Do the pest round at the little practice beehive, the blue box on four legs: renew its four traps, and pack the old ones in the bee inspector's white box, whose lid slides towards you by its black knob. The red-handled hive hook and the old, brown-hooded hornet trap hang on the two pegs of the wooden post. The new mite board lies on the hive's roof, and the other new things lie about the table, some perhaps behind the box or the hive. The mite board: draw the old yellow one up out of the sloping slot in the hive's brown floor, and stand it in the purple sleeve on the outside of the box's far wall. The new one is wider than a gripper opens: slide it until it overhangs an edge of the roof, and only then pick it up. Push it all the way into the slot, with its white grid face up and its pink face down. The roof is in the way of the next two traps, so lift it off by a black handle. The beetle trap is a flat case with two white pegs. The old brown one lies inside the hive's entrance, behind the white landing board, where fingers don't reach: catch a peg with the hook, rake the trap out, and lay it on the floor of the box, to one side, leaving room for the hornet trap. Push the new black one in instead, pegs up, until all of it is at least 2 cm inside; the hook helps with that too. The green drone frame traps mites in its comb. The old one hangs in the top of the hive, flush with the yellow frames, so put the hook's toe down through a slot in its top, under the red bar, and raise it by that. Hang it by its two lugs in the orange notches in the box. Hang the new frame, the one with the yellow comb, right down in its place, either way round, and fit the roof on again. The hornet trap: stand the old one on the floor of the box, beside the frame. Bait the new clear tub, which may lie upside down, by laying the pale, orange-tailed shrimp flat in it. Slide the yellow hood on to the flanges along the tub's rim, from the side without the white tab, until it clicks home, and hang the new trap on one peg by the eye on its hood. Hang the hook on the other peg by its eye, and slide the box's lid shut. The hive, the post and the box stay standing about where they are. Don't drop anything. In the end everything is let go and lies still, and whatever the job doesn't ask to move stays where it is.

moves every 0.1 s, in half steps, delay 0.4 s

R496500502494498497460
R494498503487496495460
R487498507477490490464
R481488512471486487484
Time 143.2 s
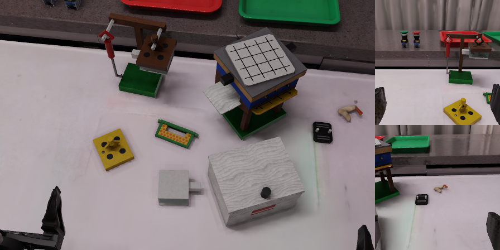C560 R581641290510516598599503489100 L437635306508505599600501491100

R478474516470480483495
R474468519470478483500
R470470521470476483500
R470472523470474481500
R468476525472472481500
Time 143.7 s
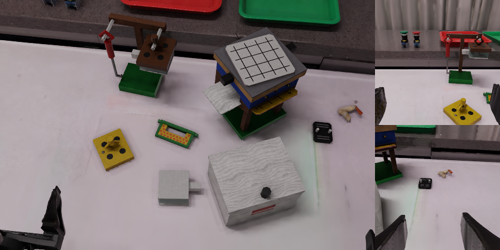C560 R579644291504532594600495497051 L437635306508505599600501491100

R467478528472470481500
R463480528472468483500
R459480528472466487500
R455482529473464489500
R453484529475464491500
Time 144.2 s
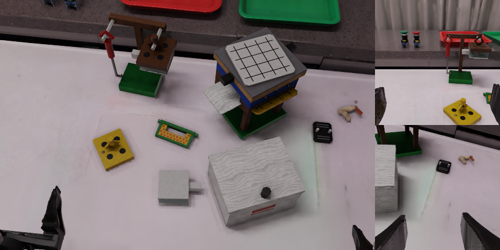C560 R572643294493554584597485518051 L437635306508505599600501491100

R449486527475464493500
R444488526475462495500
R438492524476458497500
R436494523476458498500
R432494521476456500500
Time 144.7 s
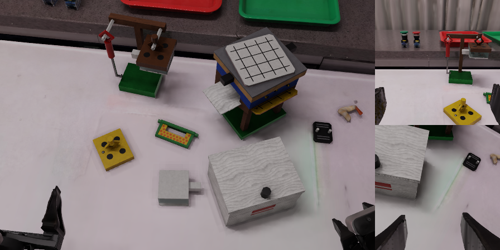C560 R564643298480571568588482544051 L437635306508505599600501491100

R430494519476456502500
R427496516478454504500
R425496512479452506500
R425498510481454508500
R426500506481456510500
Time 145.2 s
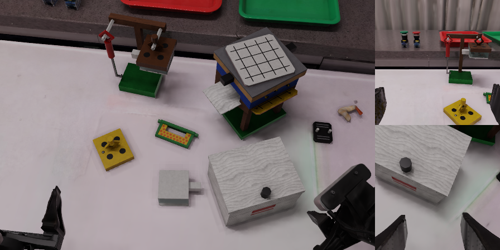C560 R553645303467582547571489569051 L437635306508505599600501491100

R436508505485470510500
R444516504489480511500
R460506498493490511500
R464504502497494510500
R466506500497496510500
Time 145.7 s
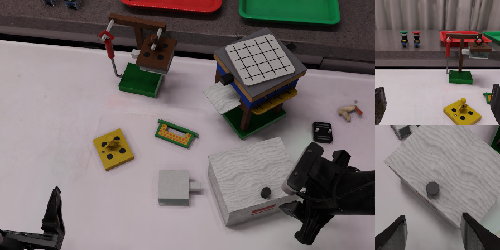C560 R542650308457586527549497587051 L437635306508505599600501491100

R469506495495496509500
R475496491495496509500
R481486488495498509500
R483482488495498509500
R484482486495498509500
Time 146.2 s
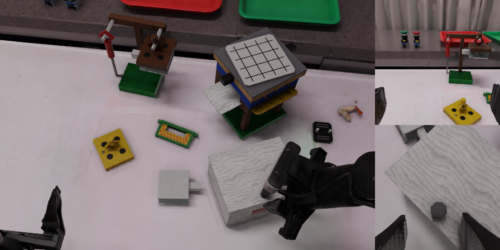C560 R537656310456586525547499588051 L437635306508505599600501491100

R484482486495496509500
R484482486493496509500
R487488493495498507500
R492494503
R497500512500500500500
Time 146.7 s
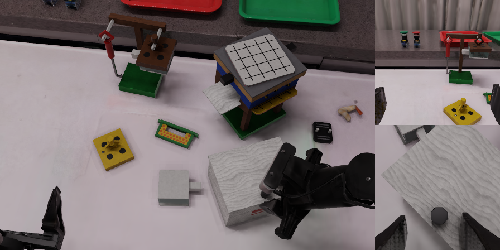C560 R536656310455586525547499588051 L437635306508505599600501491100

R500504516502502500500
R500506520
R502506522504504498500
R500504520
R500500516
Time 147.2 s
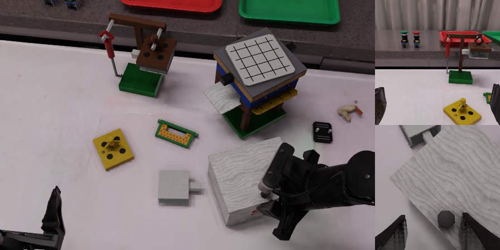C560 R535657310454586522547502588051 L437635306508505599600501491100

R501496512
R501494508
R501494508
R501494508
R499494508
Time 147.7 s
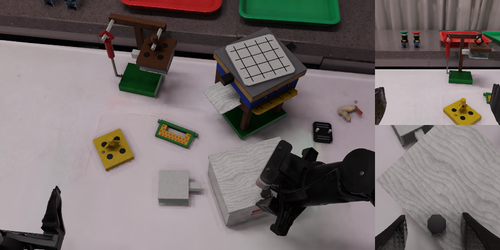C560 R535658312455586524548501588051 L437635306508505599600501491100

R499496506
R500498502
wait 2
R500500500500500500460
R500500500500500500460
R500500500500500500464
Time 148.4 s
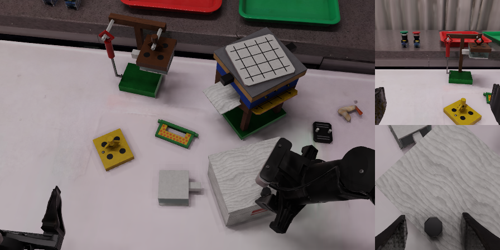C560 R535658313455586524548500588051 L437635306508505599600501491100

R500500500500500500483
R500500500500500500485
R500500500500500500485
R500500500500500500485
R506500479
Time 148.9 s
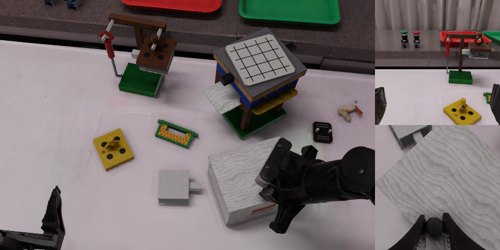C560 R535658313455586524548501588016 L437635306508505599600501491100

R514502458
R521506431498500498490
R526508417
R521508431
R521506433
R521506435
R521506435
R517506452
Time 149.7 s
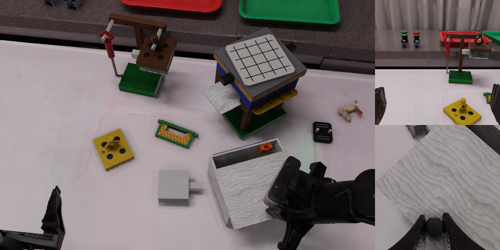C560 R538658302455586525549500587016 L437635306508505599600501491100

R514504460
R513504467
R513504469
R511504473
R511504475
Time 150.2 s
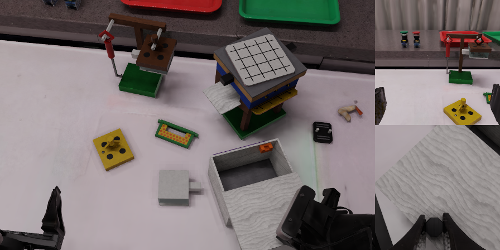C560 R541658292455586525549500587016 L437635306508505599600501491100

R510504477
R510504479
R510502479
R509502485
R505504491
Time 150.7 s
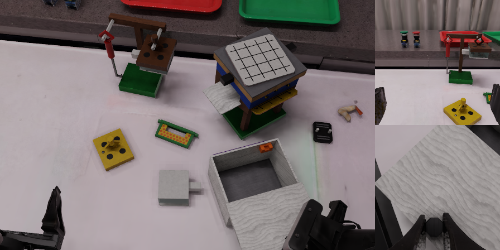C560 R542658287455586524548501587016 L437635306508505599600501491100

R504504496
R504504498
R504504498
R504504498
R504504498
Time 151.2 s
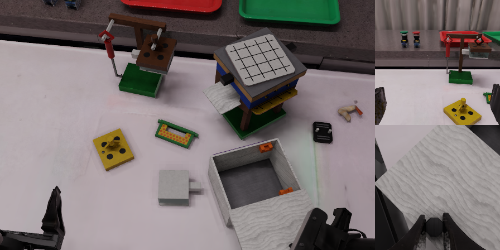C560 R543657285455586524548501588016 L437635306508505599600501491100

R502504498
R502504500
hold
hold
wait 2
R500502500500498500525
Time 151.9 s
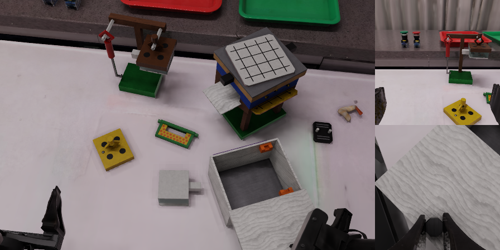C560 R543658285455586524548500588016 L437635306508505599600501491100

R500502500500500500525
R500500500500500500520
hold
hold
hold
hold
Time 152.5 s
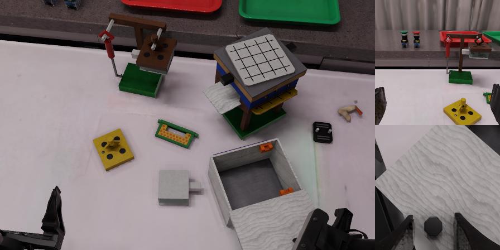C560 R544658285455586524548500588039 L437635306508505599600501491100

R508482495502498500500
R517462490
R515448509513490493500
R509444527525482485500
R501452550536480480500
R494460561542480480500
R491464573546482479500
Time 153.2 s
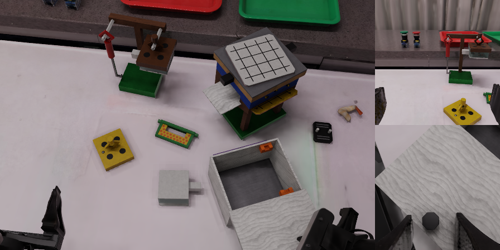C560 R546654284456586525547498588040 L437635306508505599600501491100

R490464579548484479500
R491464583550484479500
R491464585552484481500
R491462589554486480500
R489460592556484480500
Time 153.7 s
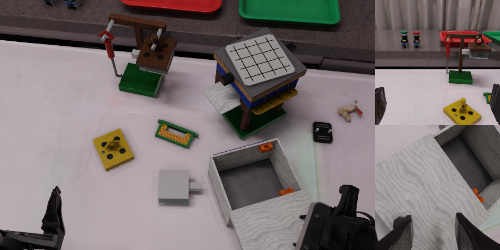C560 R546648294463584541531470590040 L437635306508505599600501491100

R491462591556484480500
R493464591556482480500
R495470589556480482500
R495472591554478482500
R502474596554476482500
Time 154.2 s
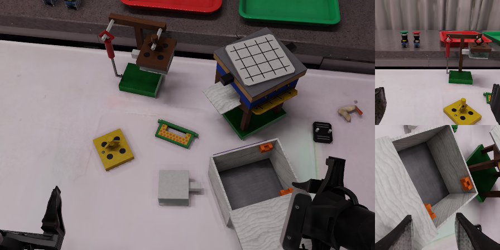C560 R545645309470574560515442580040 L437635306508505599600501491100

R504476600556472482500
R499474572543478490500
R493474569538472496500
R494476575536468500500
R491472569534470502500
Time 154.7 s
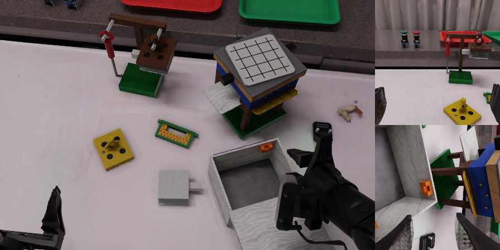C560 R547647326472560575496421561040 L437635306508505599600501491100

R484460574537462506500
R484454582539458510500
R476454583537460512500
R467452574533464513500
R460454562528476513500
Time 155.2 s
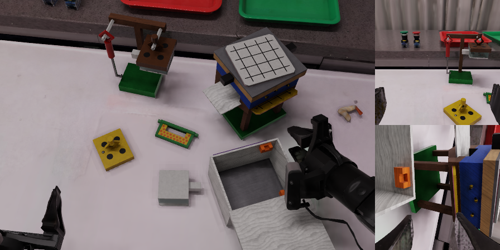C560 R549651338463550578484414548040 L437635306508505599600501491100

R459452552523486510500
R465450536521492508500
R472444521519494508500
R481442512517496510500
R485440510517496510500
